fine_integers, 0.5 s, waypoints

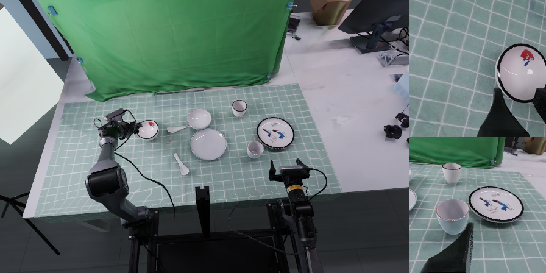R 173 -306 142, 95 -5 -32, -2 -100 8, 99. L 383 348 127, 51 -5 -86, 24 -95 20, 40. Camera -194 25 1022, 51 -1 -86, -6 -100 -2
17320,-30562,14233,24869,461,17820,9860,38327,34824,12706,28698,4347,7798,4020

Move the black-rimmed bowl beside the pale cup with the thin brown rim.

17320,-30562,14234,24868,462,17820,9860,41702,34998,5893,28658,4613,7111,4002
